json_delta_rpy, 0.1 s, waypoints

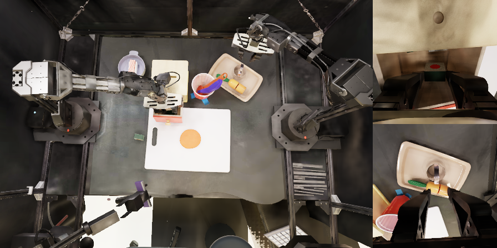R 248 -237 146, -1 1 -100, -24 -97 0, 29. L 38 62 63, -10 -25 -96, 2 -97 25, 35. Camera -201 -18 1019, 20 1 -98, 3 -100 -1

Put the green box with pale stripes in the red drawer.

{"right": {"position": {"x": 0.1, "y": -0.2, "z": -0.4}, "rotation": {"roll": -0.3, "pitch": 0.1, "yaw": -0.2}, "grip": 0.51}, "left": {"position": {"x": -1.9, "y": -2.2, "z": 2.4}, "rotation": {"roll": -0.5, "pitch": -0.1, "yaw": -0.5}, "grip": 0.00}}
